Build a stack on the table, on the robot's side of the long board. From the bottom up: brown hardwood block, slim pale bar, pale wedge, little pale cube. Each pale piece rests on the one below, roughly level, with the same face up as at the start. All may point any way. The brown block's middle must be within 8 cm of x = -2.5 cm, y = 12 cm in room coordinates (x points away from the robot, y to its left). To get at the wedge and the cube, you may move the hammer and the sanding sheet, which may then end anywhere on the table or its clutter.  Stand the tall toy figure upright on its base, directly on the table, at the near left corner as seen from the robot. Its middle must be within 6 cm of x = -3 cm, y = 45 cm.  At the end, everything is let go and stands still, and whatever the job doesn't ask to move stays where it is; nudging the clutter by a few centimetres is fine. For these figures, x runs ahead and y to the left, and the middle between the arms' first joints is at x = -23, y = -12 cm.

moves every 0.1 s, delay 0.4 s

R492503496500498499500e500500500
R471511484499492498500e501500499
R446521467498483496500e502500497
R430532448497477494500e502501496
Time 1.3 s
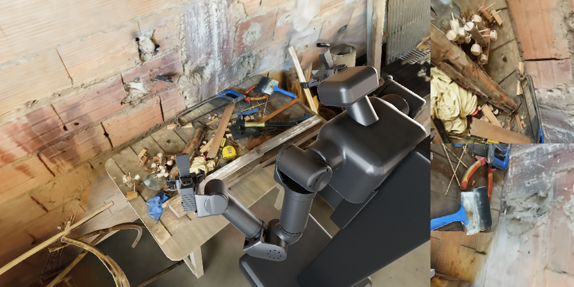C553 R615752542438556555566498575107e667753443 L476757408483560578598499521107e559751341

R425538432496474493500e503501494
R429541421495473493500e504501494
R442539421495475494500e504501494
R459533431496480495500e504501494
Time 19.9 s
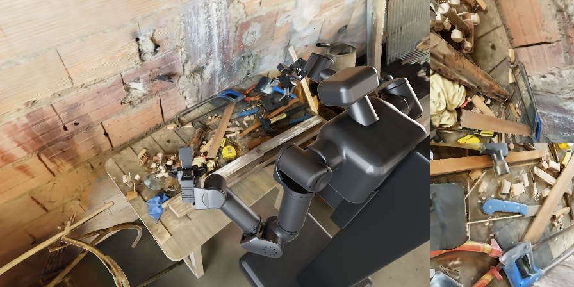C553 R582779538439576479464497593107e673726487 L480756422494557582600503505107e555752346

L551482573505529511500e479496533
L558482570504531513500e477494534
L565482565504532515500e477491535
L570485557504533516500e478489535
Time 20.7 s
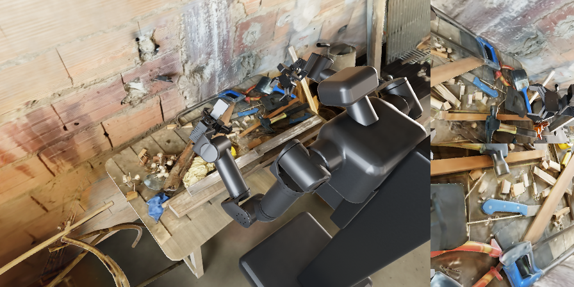C553 R582779538439576479464497593107e673726487 L521744477543553573568535435107e540749370

L556517509499532522500e481478529
L546524500498531523500e482477528
L535529494497529523500e483476525
L523533489495527523500e484476523
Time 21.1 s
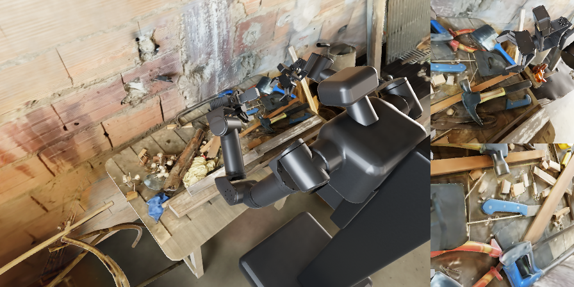C553 R582779538439576479464497593107e673726487 L550745489556566550518549415107e532742382

L511535485495525522500e485476520
L501535483495523521500e486476517
L491534481494521520500e487477515
L483530481494518519500e488479513
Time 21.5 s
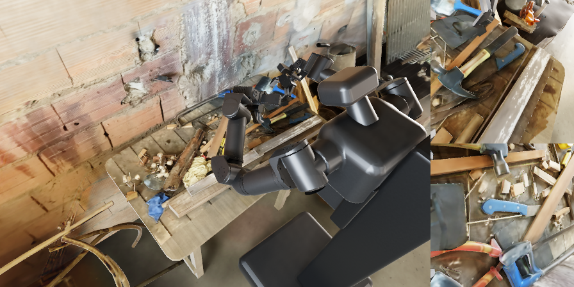C553 R582779538439576479464497593107e673726487 L566757486548585524465543416107e525733392

L478526482494515517500e490480510
L476522483494513515500e491482509
L476518485495511513500e493485507
L478513488496508511500e495488505
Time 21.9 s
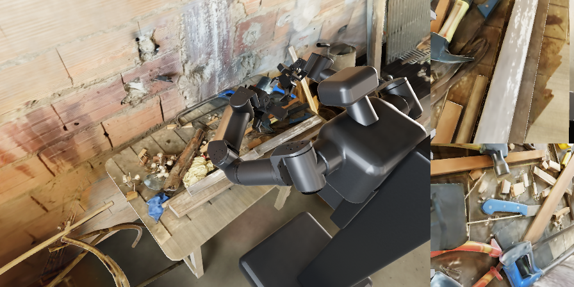C553 R582779538439576479464497593107e673726487 L565771478527596505432522430107e520725399

L483509492496506508500e496491504
L489505495498503504500e498494503
L496501499e499498501
hold
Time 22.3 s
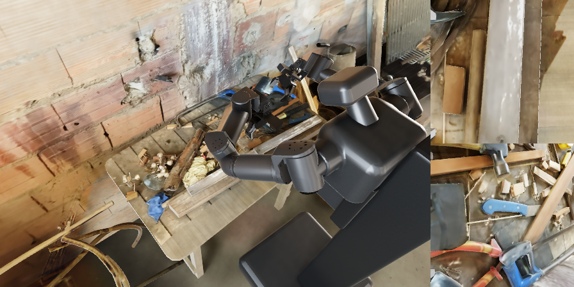C553 R582779538439576479464497593107e673726487 L557779472509599495419504441107e517719401

hold
hold
hold
L500506500500502501487
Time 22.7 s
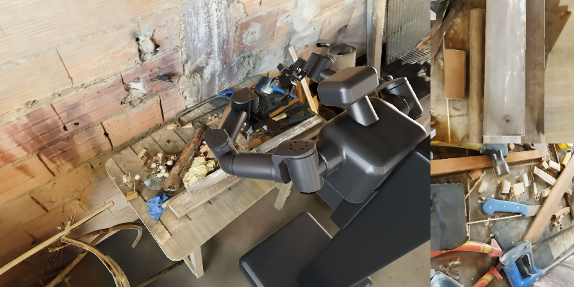C553 R582779538439576479464497593107e673726487 L554780471505600493418500443107e517718402

L500512499500503501487
L501516499499502500490
L501516499499502499500e501496504
L502516499e500495505
L499512499500502501500
L500512499
